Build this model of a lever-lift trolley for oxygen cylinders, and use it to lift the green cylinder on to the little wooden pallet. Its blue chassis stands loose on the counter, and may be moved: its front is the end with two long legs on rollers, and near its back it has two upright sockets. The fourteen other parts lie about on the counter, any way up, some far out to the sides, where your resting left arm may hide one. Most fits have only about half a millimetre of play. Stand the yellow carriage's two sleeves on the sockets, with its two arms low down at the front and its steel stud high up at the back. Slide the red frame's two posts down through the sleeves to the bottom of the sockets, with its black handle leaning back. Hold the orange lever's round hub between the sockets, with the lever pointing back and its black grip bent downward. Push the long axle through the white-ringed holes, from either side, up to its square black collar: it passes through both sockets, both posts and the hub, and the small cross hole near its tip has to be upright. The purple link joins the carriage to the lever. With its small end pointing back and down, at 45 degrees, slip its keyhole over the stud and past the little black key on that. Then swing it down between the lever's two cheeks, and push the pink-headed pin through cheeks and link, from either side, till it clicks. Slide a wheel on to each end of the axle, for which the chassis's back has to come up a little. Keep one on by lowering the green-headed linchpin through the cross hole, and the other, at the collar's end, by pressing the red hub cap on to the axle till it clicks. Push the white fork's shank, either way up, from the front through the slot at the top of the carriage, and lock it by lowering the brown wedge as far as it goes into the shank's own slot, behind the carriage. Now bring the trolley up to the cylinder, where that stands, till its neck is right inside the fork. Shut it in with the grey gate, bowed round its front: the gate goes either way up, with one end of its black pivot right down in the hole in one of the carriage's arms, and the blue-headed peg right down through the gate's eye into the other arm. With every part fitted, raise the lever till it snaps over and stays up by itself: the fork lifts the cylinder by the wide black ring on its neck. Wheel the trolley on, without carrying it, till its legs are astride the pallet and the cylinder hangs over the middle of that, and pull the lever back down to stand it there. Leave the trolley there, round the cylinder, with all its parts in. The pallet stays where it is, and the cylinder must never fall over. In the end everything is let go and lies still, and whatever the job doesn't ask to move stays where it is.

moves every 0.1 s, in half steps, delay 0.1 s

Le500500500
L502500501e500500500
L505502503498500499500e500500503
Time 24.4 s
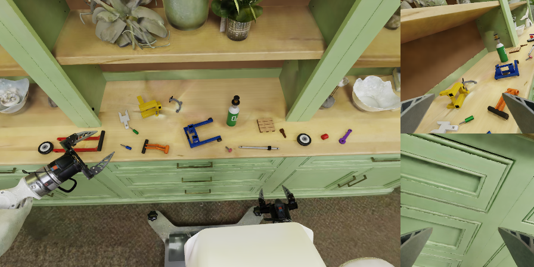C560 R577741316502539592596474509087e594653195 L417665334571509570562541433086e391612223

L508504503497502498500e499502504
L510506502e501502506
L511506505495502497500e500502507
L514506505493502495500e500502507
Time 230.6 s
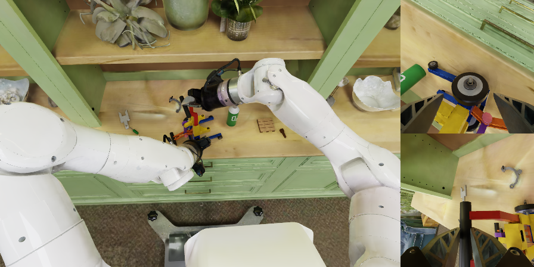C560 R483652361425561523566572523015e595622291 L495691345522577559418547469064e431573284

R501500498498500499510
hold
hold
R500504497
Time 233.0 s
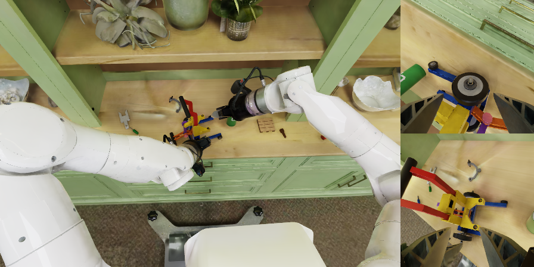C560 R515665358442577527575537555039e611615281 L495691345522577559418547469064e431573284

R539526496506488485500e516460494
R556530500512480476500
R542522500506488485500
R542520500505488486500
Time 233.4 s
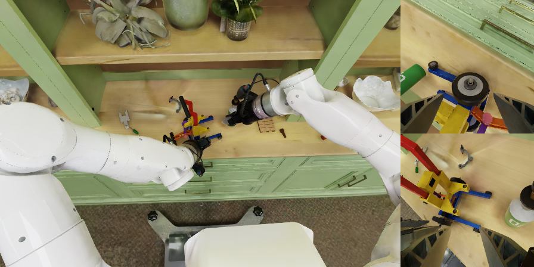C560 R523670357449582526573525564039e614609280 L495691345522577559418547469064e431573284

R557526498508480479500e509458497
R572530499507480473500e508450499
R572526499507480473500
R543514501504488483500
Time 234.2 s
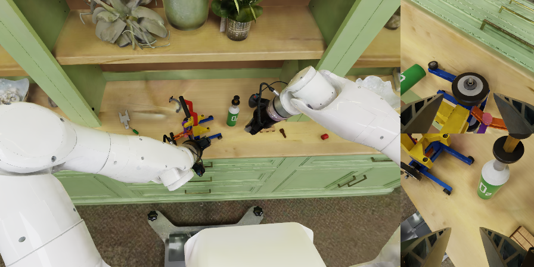C560 R546679356471593521555499583039e615596279 L495691345522577559418547469064e431573284

R572516499502478472500
R572516499501478474500
R570514500499478473500
R570512500499478473500
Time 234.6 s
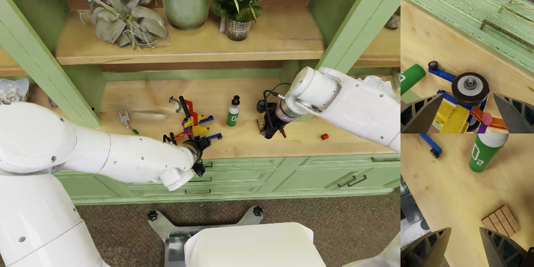C560 R561682356487597518539488591039e613589280 L495691345522577559418547469064e431573284

R569510499499476473500
R572510499498476474500e488466504
R570510500498476474500e487468505
R577508502498476472500
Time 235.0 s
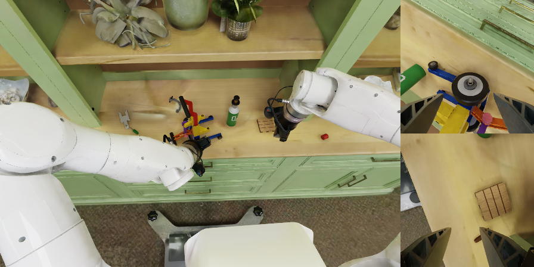C560 R575684356502598517519483597039e611584281 L495691345522577559418547469064e431573284

R572508499495476472500
R572508499496478475500
R573508500496478475500
R576510499494476474500
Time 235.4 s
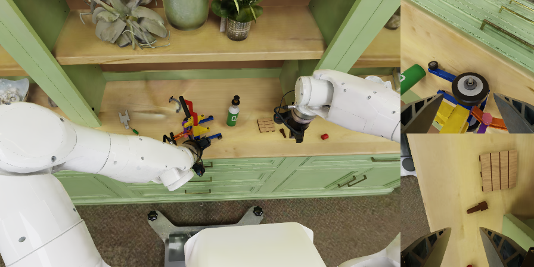C560 R590686356518597516499484599039e609580281 L495691345522577559418547469064e431573284

R575508501494476474500
R575508501494476474500
R573506500494476474500e503504500
R574506498494476474500e504506498
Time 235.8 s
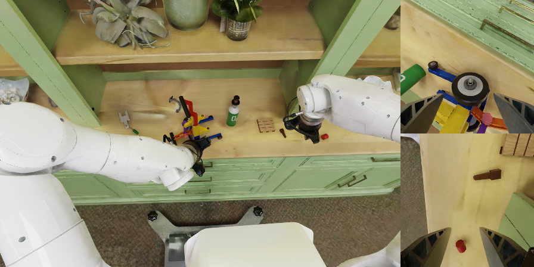C560 R603687357531593517480489597039e608579282 L495691345522577559418547469064e431573284

R541508497495488487500
R535506495495490487500
R543502501494484484500
R546504498494484484500
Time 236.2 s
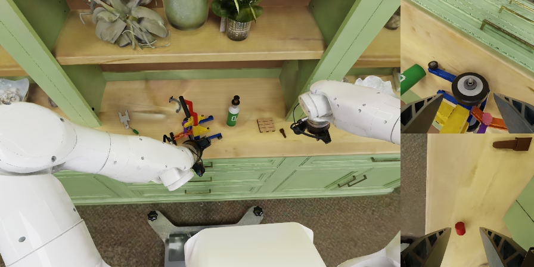C560 R614688357542589519466496594039e608579282 L495691345522577559418547469064e431573284

R526502498499492492500
R514510500
R513516502500498497500
R518518503
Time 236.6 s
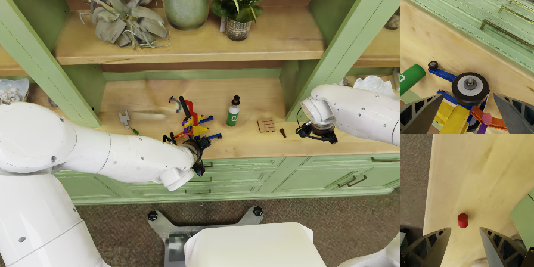C560 R618689358545587520462498593039e608580282 L495691345522577559418547469064e431573284

R513516502497498498500
R513512502
R510512502
R510512502500498497500
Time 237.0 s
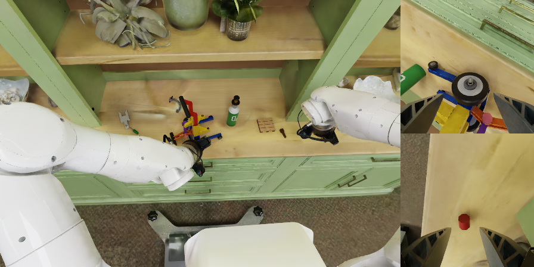C560 R621692358545587519462499592039e608581283 L495691345522577559418547469064e431573284

R510512502
R507510500
R506506499
R503502500
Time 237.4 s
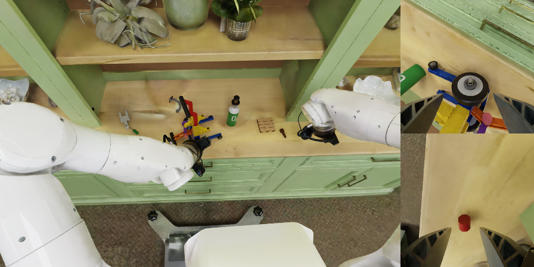C560 R622693358546587520461500592039e608582284 L495691344522577559418547469064e431573284

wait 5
R509516501
R517530504
R518532503
R509516501
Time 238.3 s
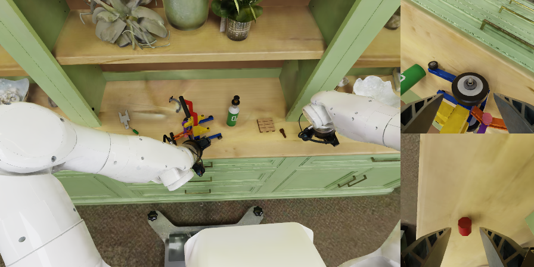C560 R624697359546587520461500592039e608584284 L495691344522577559418547469064e431573284

R505512503
R504514505
R506516502
R503514502
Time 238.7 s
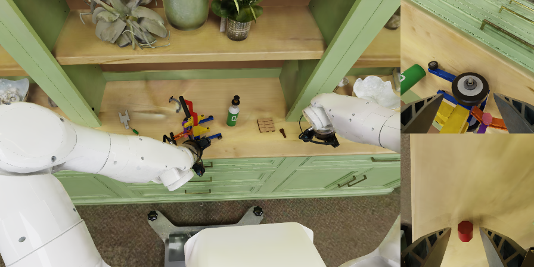C560 R626700360546587520461500592039e607586285 L495691344522577559418547469064e431573284

R503510502
R500510503
R503510502
R503512502
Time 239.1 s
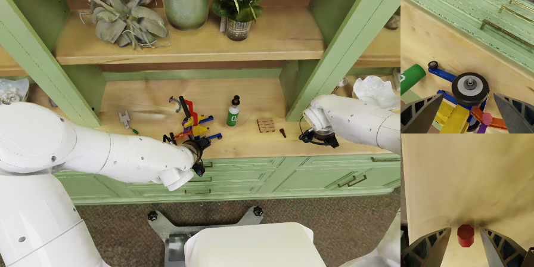C560 R627702360546587519461500592039e607588286 L495691344522577559418547469064e431573284

R502508501
R497504500500498500461
R496500502500498500461
R497500500500500500475
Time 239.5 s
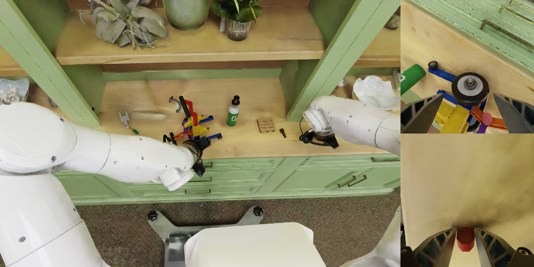C560 R628703360546586520460500592019e607588286 L495691344522577559418547469064e431573284

R497500500500500500481
R498500499500500500481
R500500500500500500481
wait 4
R492474497500498503490 L493496507505514503523
R483450496500496503490 L487492515510528507523
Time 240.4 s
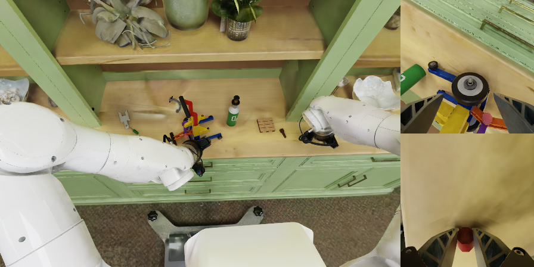C560 R627703360546587520460500592019e607588285 L495691345523577559417547471068e431573283

R457456495504488508490 L477492518511526508513
R434476490505478513490 L479492517511522508500
R432488482504478512490 L485492511510520507500
R431490484505480513490 L485492511509520508500
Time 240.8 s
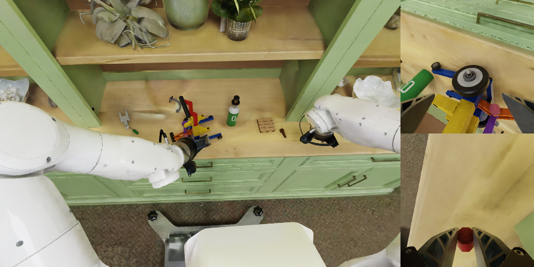C560 R617696358537589527449495586019e612582279 L493689347532574560411544493086e430569281

R427494486505478513490 L484492513509522508500
R433496485505480511490 L484492513508520506500
R431498484506480512490e525508471 L484492513508518506500
R428500484505478513490e529512469 L482490512510520507500
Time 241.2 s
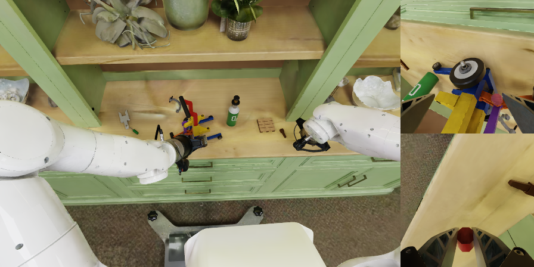C560 R604695355526590536437487577019e616581274 L491688349538572558409540509086e430567280

R431500484504480515490 L484490513510520507500
R430500485505478513490 L482494512510520507500
R425498485505478513490 L482494512510522507500
R432500482504480512490 L480494511508520506500
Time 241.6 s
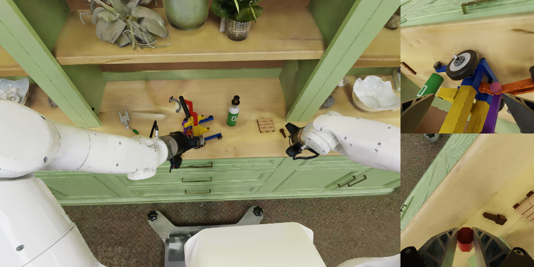C560 R591696353513590541429479567019e620583270 L489686351543570557410536525086e430565279

R434500483505478511490 L481494513508520506500
R429500482505478513490 L482494512509522508500
R432502482504480512490 L482494512509520508500
R434502483505480511490 L488494511508520506500
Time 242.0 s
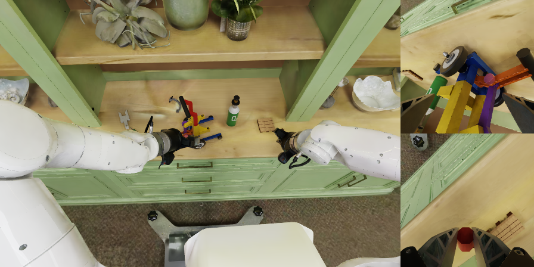C560 R576696350497589545421470553019e622584267 L486684353550568553414529543086e430565278

R428504481505478513490e510518490 L488496511508522506500
R434504479504480512490e510520490 L488496511507520507500
R435502481504480512490 L490498508507520507500
R427502483505478513490 L494494508507524507500
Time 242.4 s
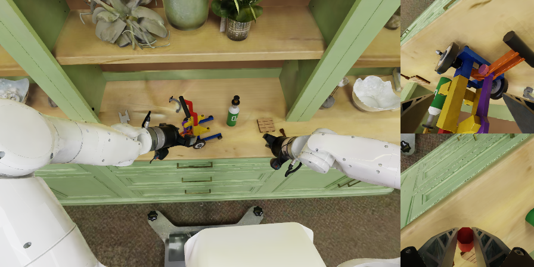C560 R562696346482586547417461539019e623587266 L485683355555567549421523557086e431565279

R434504483504480512490 L493496510505522506500
R433504480504478512490 L493496510507520505500
R429502482505476513490 L495496507507522507500
R433502480505480511490 L495496507507522507500
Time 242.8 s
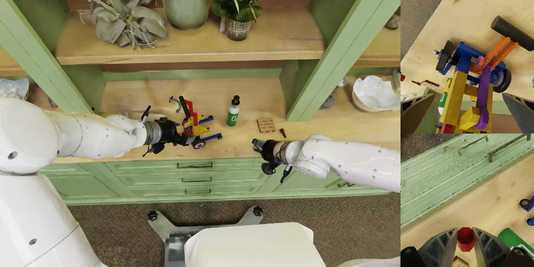C560 R548697343467582546416452524019e622588268 L485681356560568543431517571086e432565280

R434502483503480509490 L497492508505522506500
R427502483504478512490 L495494507505522506500
R436502487505480511490e492520514 L494494508507522507500
R437504485505480511490e492524514 L494494508507522507500
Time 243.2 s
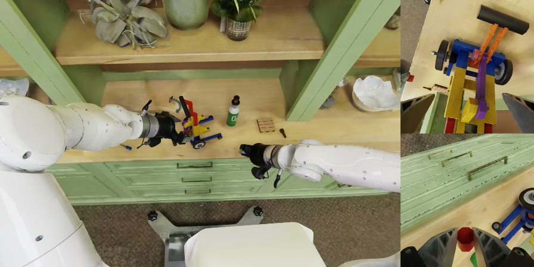C560 R534697340454578543417446510019e620589272 L485679357564568536443510582086e434566281

R430502485505478513490 L498494510507522507500
R435504484504480512490 L498494510505522506500
R436504487504480512490 L498492510505522506500
R430504488505478511490 L501490513507522507500
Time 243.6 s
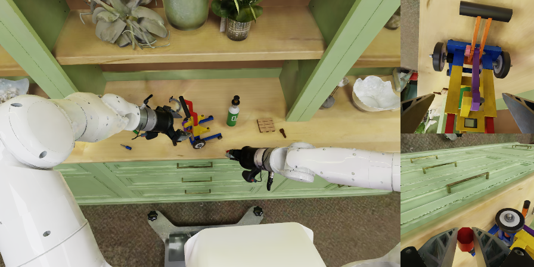C560 R522697337442572538421439497019e618593276 L484677359566570529455505589086e435567283

R435504489505480511490 L505490513507522507500
R438502491505482511490 L506494509505512503500
R446504494503484509490 L507498505
R452502496504484508490e482522519 L506500499
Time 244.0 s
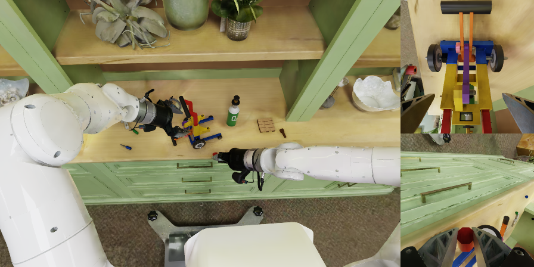C560 R508698335431565531428432483019e612596282 L484676361566571525465500594086e437569284

R462502498503488507490e486520512 L507500497
R471500499501492506490 L506500499
R478500507 L506500499
R484498513502498501490 L506498499
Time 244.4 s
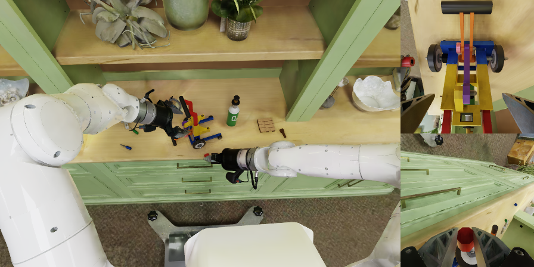C560 R502698335427563527432430478019e609598285 L484676361566571525465500594086e437569284

R485496514 L506498499
R489498512500498503490 L506500499
R489498509 L504498501
R490500510 L504498501
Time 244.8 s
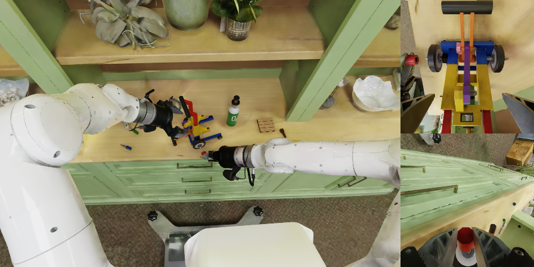C560 R500698337426562526433430476019e607599287 L484676361566571525465500594086e437569284

R488498511502498501490 L504498501
R492498509 L504498501
R497498505 L506498499
L504500498
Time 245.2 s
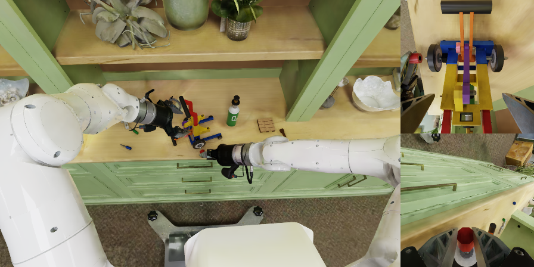C560 R498698338426562526433430475019e605599288 L484676361566571525465500594086e437569285

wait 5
L514512505
L524524507
L523522506
L517518507
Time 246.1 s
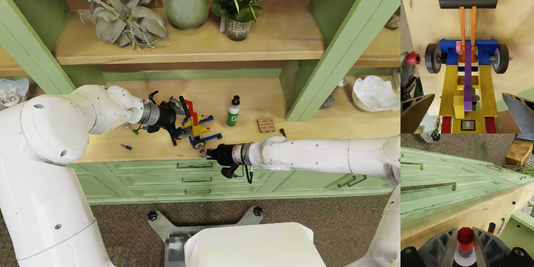C560 R498698339425561526433430475019e605599288 L488679361566571524465500594086e439571286

L514514508
L514514505
L511510505
L508506506
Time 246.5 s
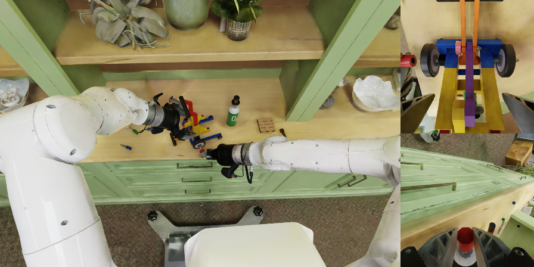C560 R498698339425561526433430475019e605599288 L490682362566571524465500594086e440573288

L508506506
L508508506
L509510504
L507506505
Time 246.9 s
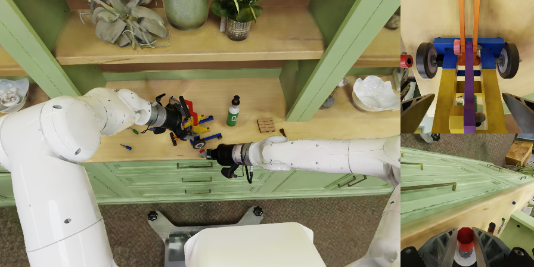C560 R498698339425561526433430475019e605599288 L492683363566571524465500594086e441574289

L502502504498500499460
L500500503500500500460
L499500502500500500460
L499500502500500500460
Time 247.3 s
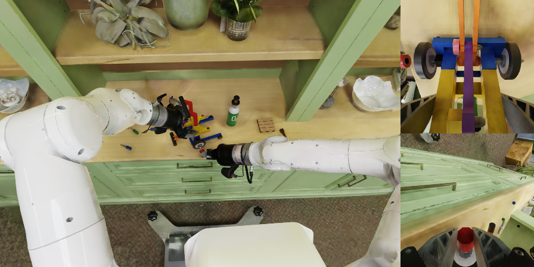C560 R498698339425561526433430475019e605599288 L492684363566571524466500594071e441575289

L499500502500500500460
L499500502500500500460
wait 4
R498500503
R497500508
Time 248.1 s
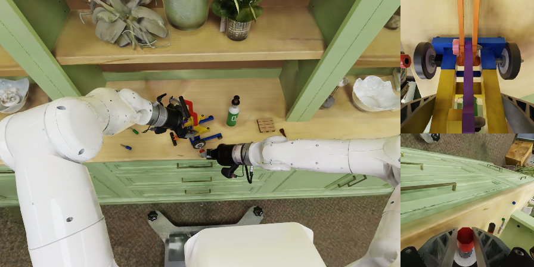C560 R498698339425561526433430475019e605599288 L492684363566571524466500594071e441575289

R498500510
R498500510
R498500510
R496500509
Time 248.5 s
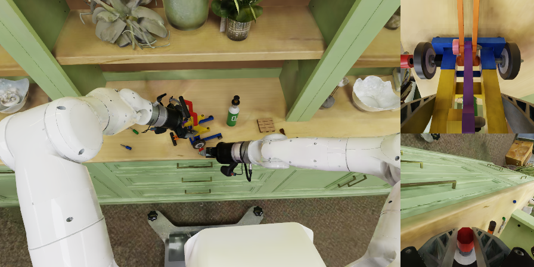C560 R497698340425561526433430475019e604600289 L492684363566571524466500594071e441575289

R496502512
R495500511
R498500506
hold
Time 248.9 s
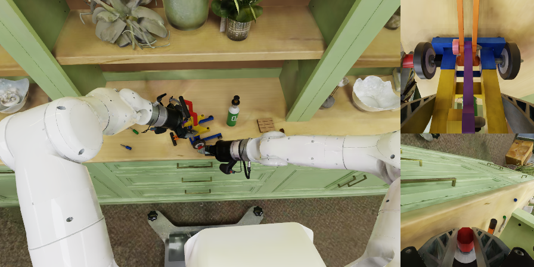C560 R496698342425561526433430475019e603600290 L492684363566571524466500594071e441575289

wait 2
R499500504
R497500508
R496500509
R498498510499500502490
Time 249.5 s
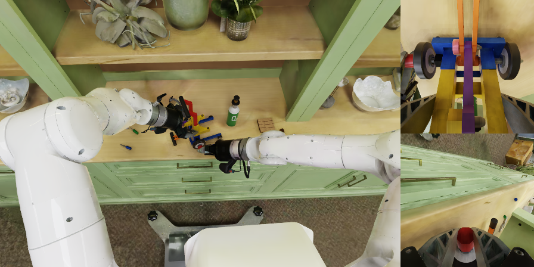C560 R496698343425561526433430475019e602600290 L492684363566571524466500594071e441575289

R496498512
R497498515
R500498507
R503498500 L502500497
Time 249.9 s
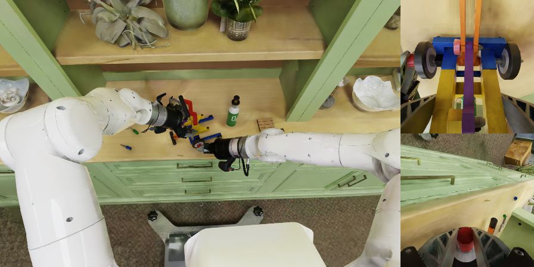C560 R495698344425561525434429475019e602600291 L492684364566571524465500594071e441575289

L502500497
hold
hold
hold
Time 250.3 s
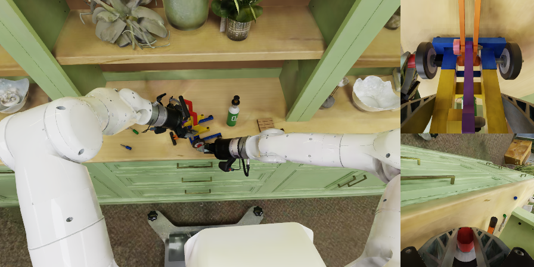C560 R496698344425561525434429475019e602600291 L492684364566571524465500594071e441575289

R499500504
R497500508
R496500509
R497500508
R500500503
R501500498
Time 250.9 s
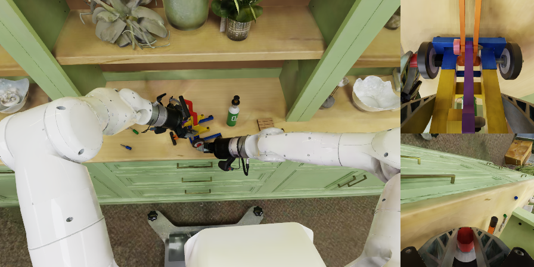C560 R495698345425561525434429475019e601600291 L492684364566571524465500594071e441575289

hold
hold
hold
hold
R500500500501500498514 L500500500500500500517
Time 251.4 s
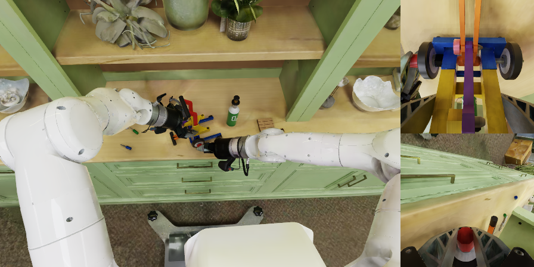C560 R495698345425561525434429475019e601600291 L492684364566571524466500594071e441575289

R500500500501500498508 L500500500500500500517
R500500500500500500506 L500500500500500500514
hold
hold
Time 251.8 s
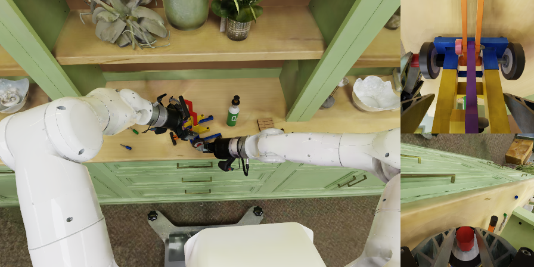C560 R495698345425561526434430475028e602600290 L492684363567571524466501594086e441575289

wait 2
R511492495 L491490499
R522484493 L482482495
R531474490 L468472490
R536470486 L458468487
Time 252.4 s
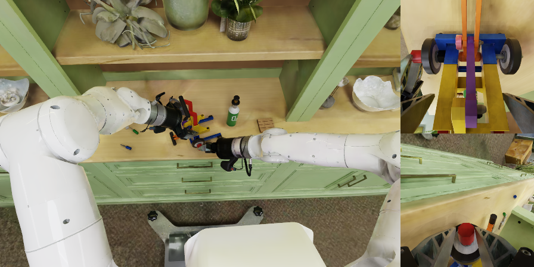C560 R499695344425561526434429475028e605599289 L491680362567570524466501594086e440573288

R523480492 L469480493
R508494496 L485496497
L492506494
L492504497
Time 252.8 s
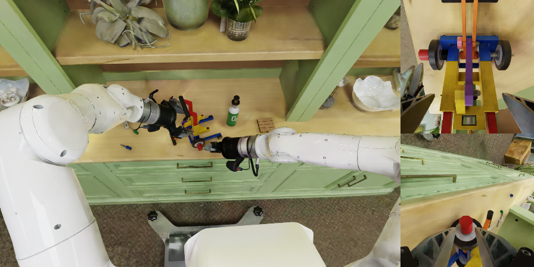C560 R502693343425561526434429475028e608597286 L487677362567570524466500594086e438571286

L494502498
L496502499
L496502499
L496502499
L496502499
L496502499
L496502499
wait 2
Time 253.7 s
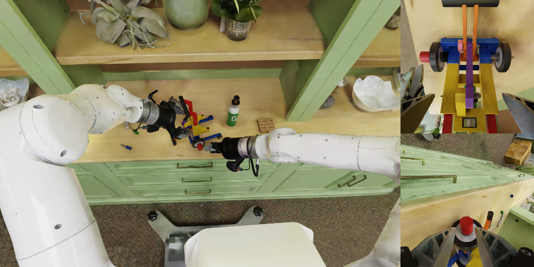C560 R502693343425561526434429475028e608597286 L487677361567571524466501594086e438570286

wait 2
L485504497502506514460
L472510495505514528460
L470508498507516532460
L470510498506516533477
